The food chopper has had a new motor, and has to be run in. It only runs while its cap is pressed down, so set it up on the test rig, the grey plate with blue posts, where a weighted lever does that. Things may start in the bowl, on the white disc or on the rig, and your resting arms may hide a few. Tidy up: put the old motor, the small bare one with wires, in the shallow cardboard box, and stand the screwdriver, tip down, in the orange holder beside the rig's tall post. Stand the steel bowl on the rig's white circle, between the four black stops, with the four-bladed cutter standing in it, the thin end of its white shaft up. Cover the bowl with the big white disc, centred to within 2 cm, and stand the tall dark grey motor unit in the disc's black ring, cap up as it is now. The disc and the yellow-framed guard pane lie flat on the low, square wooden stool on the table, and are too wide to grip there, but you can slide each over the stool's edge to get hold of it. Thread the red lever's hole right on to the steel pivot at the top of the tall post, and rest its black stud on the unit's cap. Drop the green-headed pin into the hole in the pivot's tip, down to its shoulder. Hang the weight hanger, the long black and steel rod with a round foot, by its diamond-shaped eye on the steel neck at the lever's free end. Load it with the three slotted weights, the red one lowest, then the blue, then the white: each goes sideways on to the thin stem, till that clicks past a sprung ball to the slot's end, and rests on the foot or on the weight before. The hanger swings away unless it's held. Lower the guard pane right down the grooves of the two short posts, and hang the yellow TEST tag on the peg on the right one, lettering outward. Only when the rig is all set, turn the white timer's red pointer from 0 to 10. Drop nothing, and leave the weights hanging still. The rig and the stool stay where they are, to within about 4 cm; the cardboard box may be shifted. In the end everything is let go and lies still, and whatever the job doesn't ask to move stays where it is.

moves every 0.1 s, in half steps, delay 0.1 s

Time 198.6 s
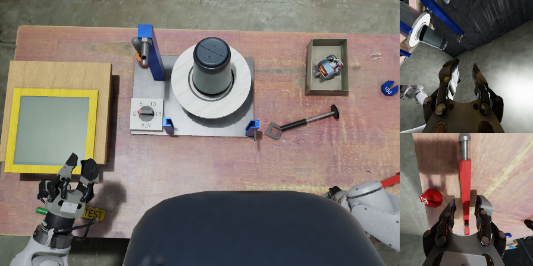C580 R589765242500600500464500593045e633648205 L439696270535490593431430518027e406656148

R500514500
R500508502502500500460
R498502502502500500460
R498500500500500500469
R498500500500500500483
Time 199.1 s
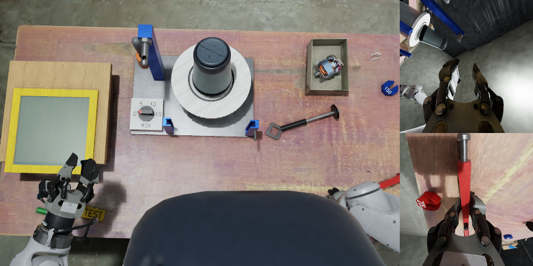C580 R589767243500600500464500593017e633649206 L439696270535490593431430518027e406656148

R498500500500498500483
R498500500500498500483
hold
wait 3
R500474500 L527506512506502497517
R500448500 L554512521510504497517
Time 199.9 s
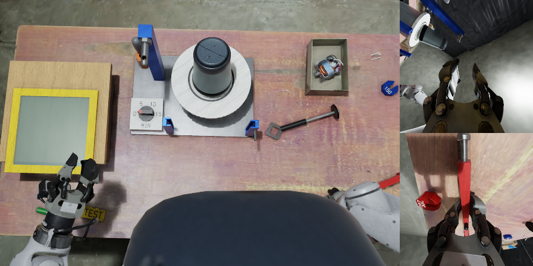C580 R589767242500600500464500593017e633649205 L440696271535489593431430518030e406657149

R503434508 L565516529512504497511
R503458510 L538510519508502497500
R501454508503500508490 L540510519508502497500
R501436506503500516490 L554514523512504497500
R507424509505502514490 L567516528514506495500
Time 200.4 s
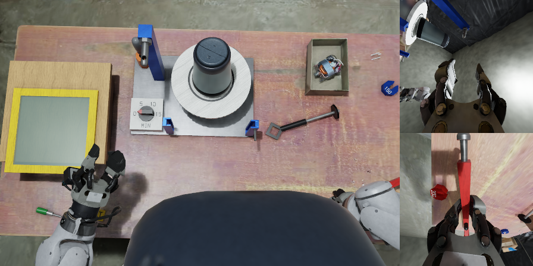C580 R587755241495600499463499593017e634640201 L452699276538481590431429514044e411669154

R511452507504502506490 L540508519508504497500
R505450508505500512490 L540508521508502497500
R501434506504500520490 L552512526510504499500e541544529
R509422509506502520490 L565512529512506497500
R511448507505500512490 L540508521508502497500
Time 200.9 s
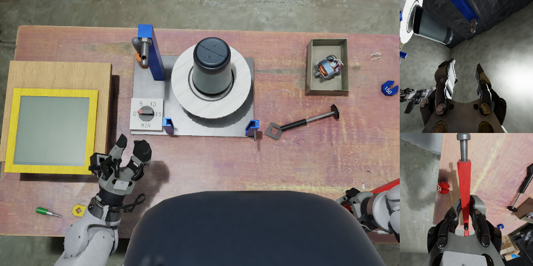C580 R587739242480598501465492593017e635627192 L466703282541472587430430510044e418680162

R509448507505500512490 L531496531
R501432506504500520490 L534488547502502500500
R507422507506502520490e481432469 L539480557504502498500
R511450507505502512490e485448485 L525486538
R508452499501500512490 L509494513
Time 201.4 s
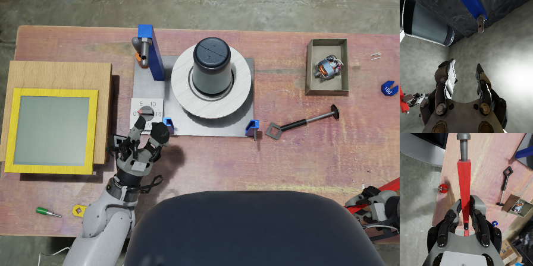C580 R587724243464593504467483593017e632614183 L474701291542469585429430509044e424687169

R502436502504500520490
R511426507506500520490
R512452505503502510490
R511450507505502510490e481464490
R501432506504500520490e479458490
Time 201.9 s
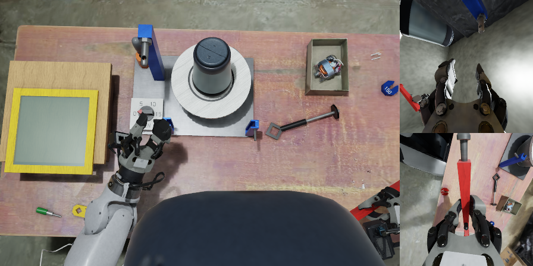C580 R587710242450586505470477593017e628605178 L475701292542468585429430509044e424688171

R508428503504500520490
R508456503503502512490
R501456506503502514490
R489436509504500524490
R493438513506500522490
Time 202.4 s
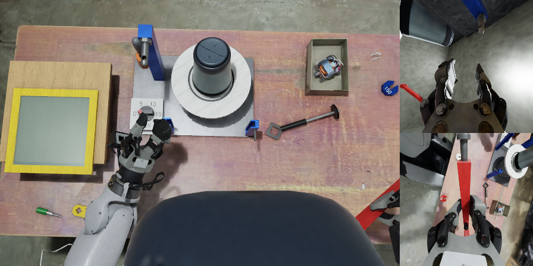C580 R585695242435575506476471593017e624599175 L475701292542468585429430509044e424688171

R485442515506502524490
R473438516507502532490
R483458513504500522490
R473466516504500522490
R454454522505500532490
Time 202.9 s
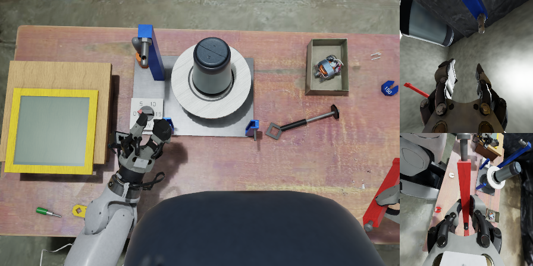C580 R580682245419558509484463592017e624600175 L475701292542468585429430509044e424688171

R442458525505498538490
R440468527505498538490
R459482518504500524490
R457488518504500522490
R442488523504500528490
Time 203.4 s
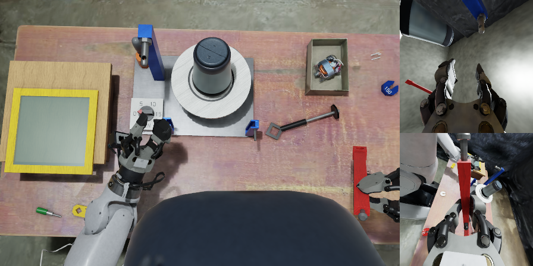C580 R568674251407534512496457590017e629608179 L475701292542468585429430509044e424688171

R447490517504498524490
R445492517504498524490
R436494526505498530490
R441496519502498526490
R444498521502498526490
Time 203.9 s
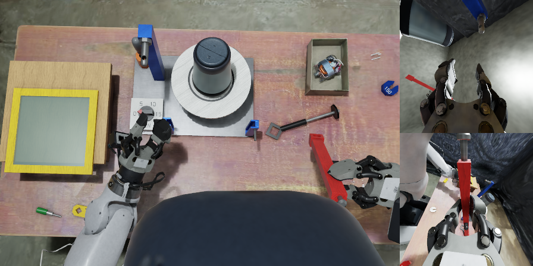C580 R554672257401511512506454589017e633619187 L475701292542468585429430509044e424688171

R438496525503498530490
R442496521502498526490
R442496521502500526490
R436496526503500530490
R444498521502498526490
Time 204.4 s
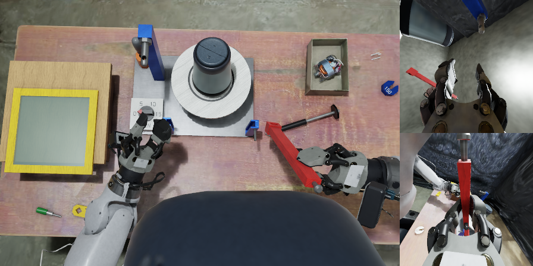C580 R540671263402488513517455587017e635635198 L475701292542468585429430509044e424688171

R444496521502498526490
R436496526504500528490
R442496521502498526490
R444494521502498526490
R438494525505500530490e453594538
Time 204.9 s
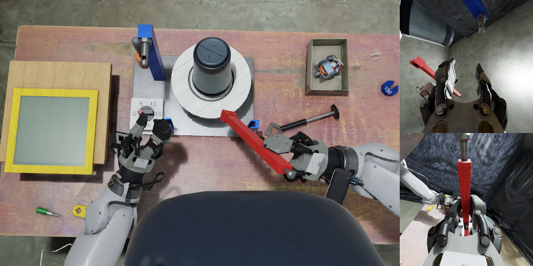C580 R526671270407466512526457586017e630654211 L475701292542468585429430509044e424688171

R444494521502498526490e453586532
R444494523502500528490
R444494525504500528490
R444494521504500526490
R467496511501500516490
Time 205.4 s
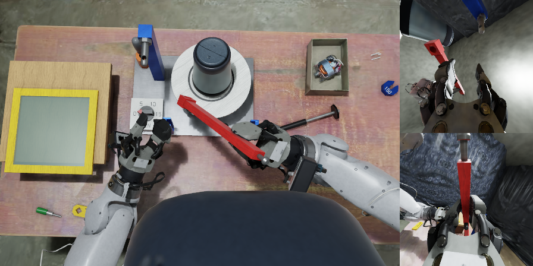C580 R512671276417445511536462585017e618673220 L475701292542468585429430509044e424688171

R473496508501498512490
R475496510503500512490
R473494510503500512490
R479496508503500510490
R483496508503500508490
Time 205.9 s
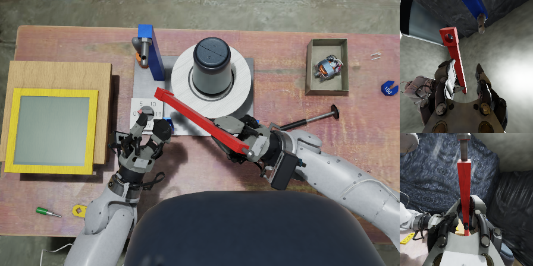C580 R505670279424436510540466585017e609680224 L475701292542468585429430509044e424688171

R486496505501500508490
R486494505503500508490
R488496505503500506490
R488496505501500506490
R490496505
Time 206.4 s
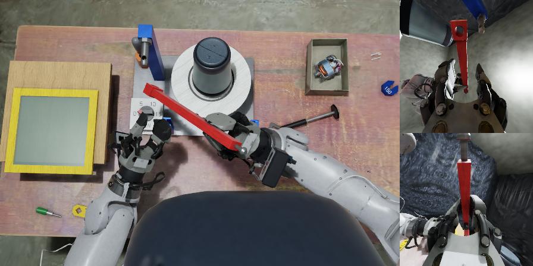C580 R501670280427432510542468585017e603684226 L475701292542468585429430509044e424688171

R494496503
R498496500e492508495
R500496500e494508495
R502496502
R502496502
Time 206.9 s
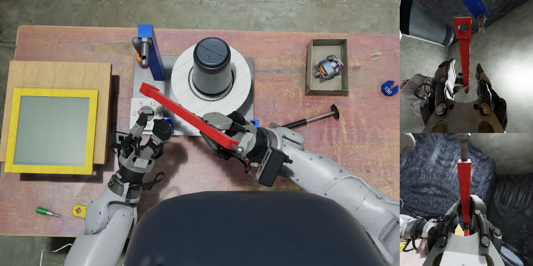C580 R500670280428431510542468585017e601685226 L475701292542468585429430509044e425688171

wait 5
L511494517
L519490533
L519486535500502500500
L512492521
L508492517
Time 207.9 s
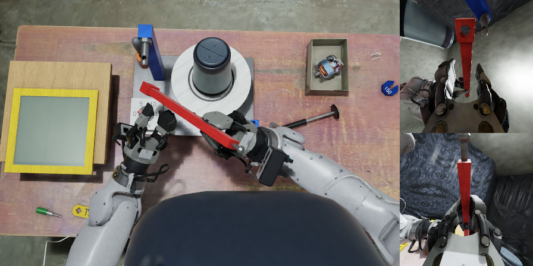C580 R500670281428431510542468585017e601685226 L478699297543469585429430510044e426690174

L510494517
L507494515
L505496510
L503498508
L505496510
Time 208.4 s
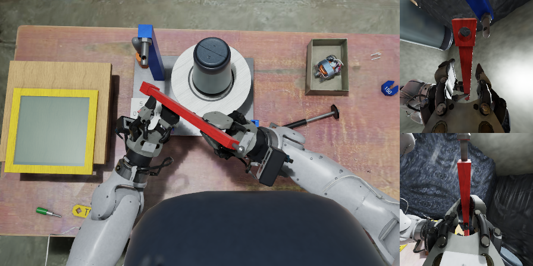C580 R500670281428431510542468585017e601685226 L480698301543469585429430510044e427692177

L505496512
L505496512
L505498510
L503498506498500500460
L500500502498500500460
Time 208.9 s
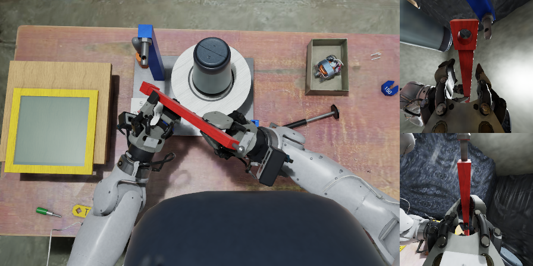C580 R500670281428431510542468585018e601685226 L481697303543469585429430510037e428693179

L500496500500500500469
L502498498500500500474
L502498498500500500474
L502500498500500500474
L502500500
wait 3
R498500498500500502528
R498500498500500502528
R500502500500500500522
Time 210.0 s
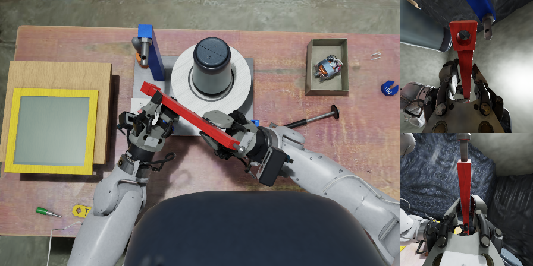C580 R500669280429430509542468585031e601685226 L482697303543470585429430511026e428693179

R502504502500500498505
R502504502
R502504502
R500504502
R518522498
R532534497
R532540497
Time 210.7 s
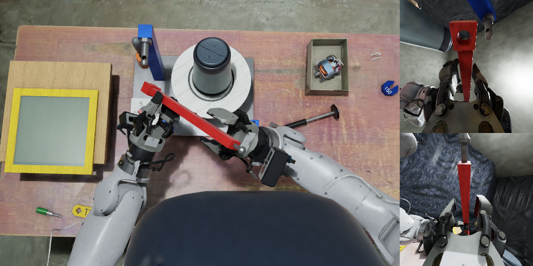C580 R502671280429430508542468585044e601685226 L482697303543470585429430511026e428693179

R518526498
R516522499
R518522498
R518524498e499508486
R514520499e497510484
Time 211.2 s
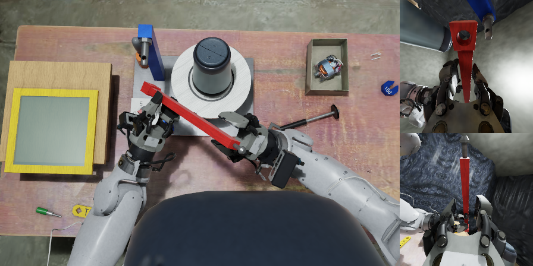C580 R507676279429430508542467585044e603685224 L482697303543470585429430511026e428693179

R512514501
R510512499
R512512499
R512514501
R510512501
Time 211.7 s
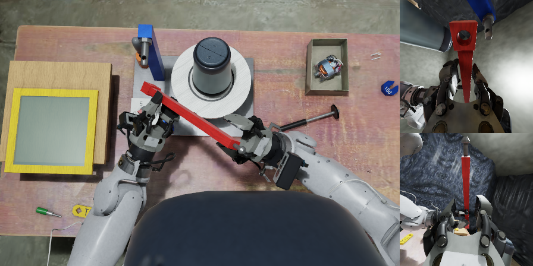C580 R510679279429430509542468585044e603686222 L481697303543470585429430511026e428693179

R504508500
R502506500
R502504500
R502504500
R502504500
R502504500
R502504500
R502504500
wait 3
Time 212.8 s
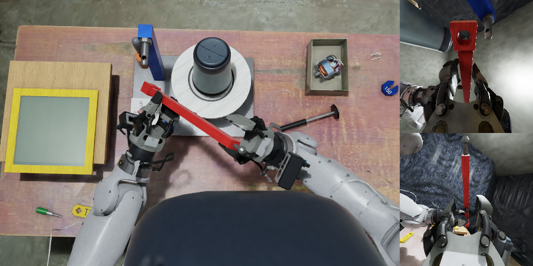C580 R511680279429431509542468585044e604685222 L481697303543470585429430511026e428693179

hold
R529508506499500490500 L502498504499494508490
R557514509498500478500 L505496510497488516490
R565512512498502474500 L509490507497488516490
R567510512498502474500 L508492505497488516490
R569512512498502474500 L508492505498488518490
R567512512498502474500 L508494505497488516490
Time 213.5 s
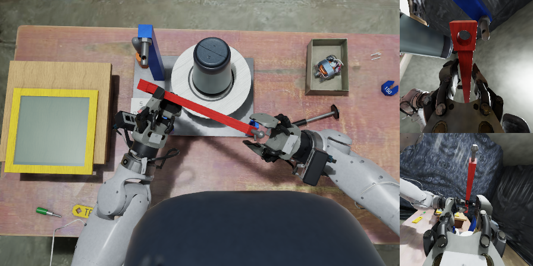C580 R524684281417445511536464586044e614677219 L482697306537478590439421506026e430693177

R565512512498502474500e538460477 L507492507497488516490
R567512512498502472500e534462477 L509494507498488518490
R565512512498502474500 L509490507499488516490
R565514512498502476500 L509492507497488516490
R569516514498502474500 L507492507498486518490
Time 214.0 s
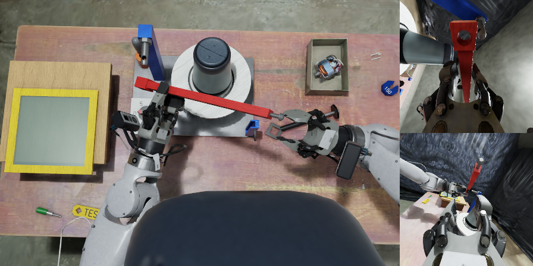C580 R541688284407466513527459587044e624666214 L483696309529486595453412501026e434693176

R567514514498502474500 L507490507497488516490
R567512514500502474500 L509492507497488516490
R569512514500502474500 L509488509498486518490
R568512516498502474500 L509490507497488516490
R557510515498502478500 L509488507499490514490
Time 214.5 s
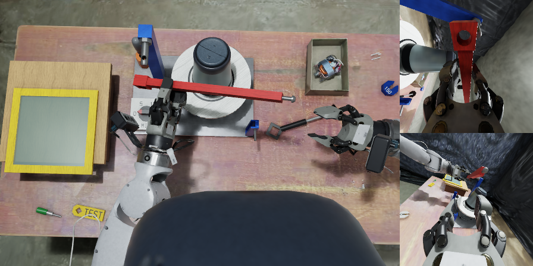C580 R558693286402490514517457588044e629657211 L484695311518494598469405500026e439693177

R547506512501502484500 L506492505499492512490
R537504509501500486500 L506490503501494508490
R531502507499500488500 L504494504501494506490e520500498
R525500508499502492500 L504496504501496506490e520500498
R519500506501502494500 L502500502498496504490
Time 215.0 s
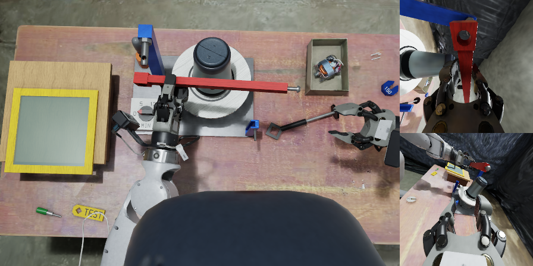C580 R568696288401503514512456589044e631653211 L485693312512496599478402498026e443694177

R514500505501500494500 L500502502498496504490
R514500505 L504500502
R508498505 L504500500
R502498504 L504498504499494510490
L507496507496488518490
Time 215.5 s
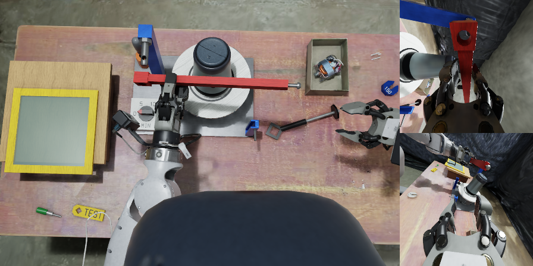C580 R571696288401507515510456589044e631652211 L485693313509497600482402499026e446694178

L511492509497488516490
L508492505501494508490
L506498501
hold
hold
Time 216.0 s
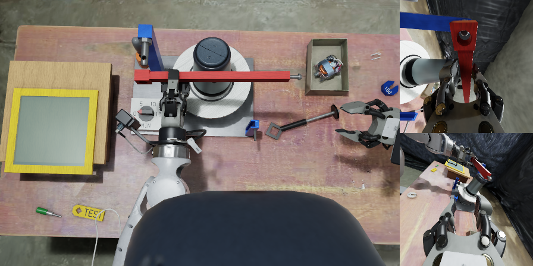C580 R571696289401507515510455589044e631652211 L486692314503499600491400499026e449694180

L502500504498500500490
L501500510496500500490
L501500514496500500490
L501498510
L501498510
L501502512
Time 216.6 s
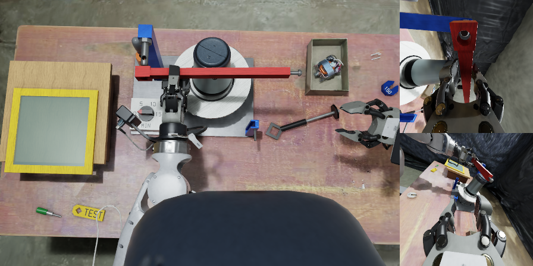C580 R571696289401507515510455589044e631652211 L486692317503502600492400502026e450695182

L501500514
L501500514e492506519
L501500514e490506519
L501500514
L501500512
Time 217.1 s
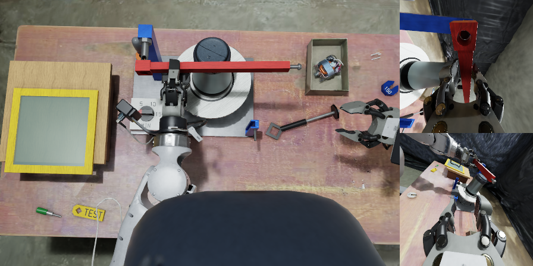C580 R571696289401507515510455589044e631652211 L486692320503502600492400502026e449696185

L501500512
L501500514
L501500514
L501500510
L501500510
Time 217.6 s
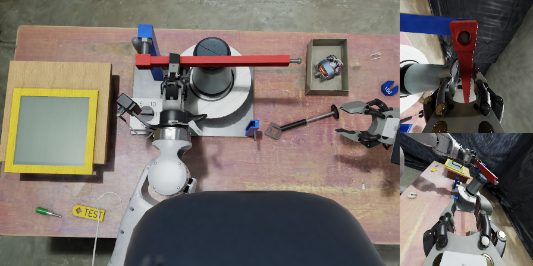C580 R571696289401507515510455589044e631652211 L486692323502502600492400502026e450696188

L501500512e491504517
L501500514e492504519
L503500514
L503500514
L501500514
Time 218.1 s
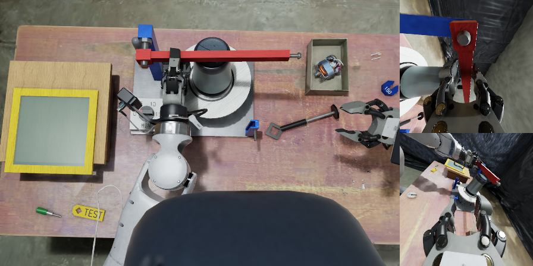C580 R571696289401507515510455589044e631652211 L486692326502502600492400502026e449697192

L501500514
L501500514
L501500514
L501500514
L501500510
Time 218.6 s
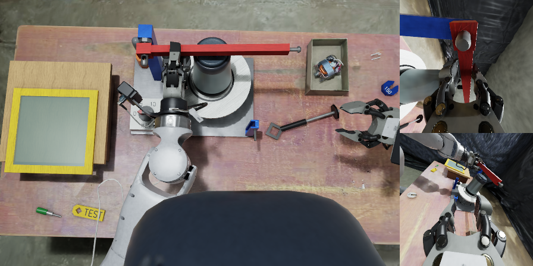C580 R571696289401507515510455589044e631652211 L487692330503502600492400502026e450697195

L500500504e491502509
Le491502507
hold
hold
hold
